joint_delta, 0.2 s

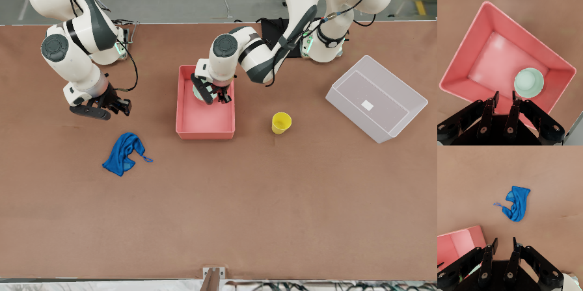R joints 26 -12 -3 -144 6 135 33, 409 -329 212, 2 8 -100, -24 -97 -8, 42. L joints -36 19 -23 -121 -1 138 2, 301 24 129, -11 -9 -99, -85 -51 14, 37. Camera 834 43 1081, -32 -2 -95, 0 100 -2

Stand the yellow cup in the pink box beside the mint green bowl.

R500500500500500500500499 L534415499414489496537499
